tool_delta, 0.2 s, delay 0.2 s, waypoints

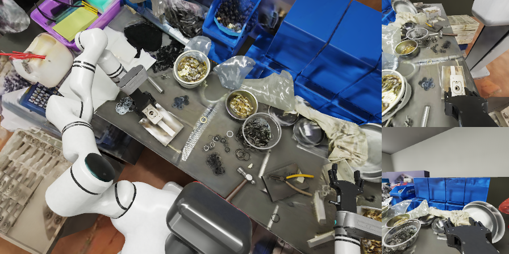R 491 740 56, 32 26 91, 95 -3 -32, 64. L -164 840 302, 39 86 -34, -66 0 -75, 48. Camera 933, 0 96 27, 100 0 0

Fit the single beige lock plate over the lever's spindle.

L495501510500500500482
